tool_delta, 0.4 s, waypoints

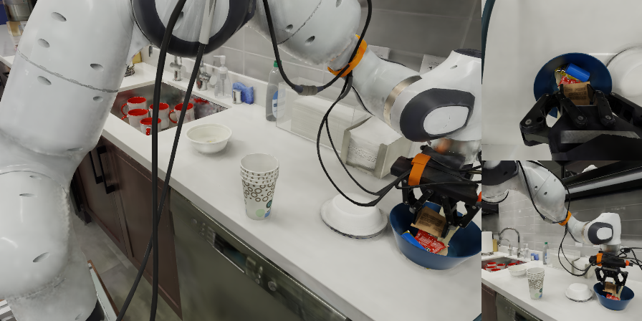R 385 466 544, 8 100 2, -68 4 73, 53. Camera 539, 0 50 87, 100 0 0

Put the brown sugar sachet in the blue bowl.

R497499518501498500499
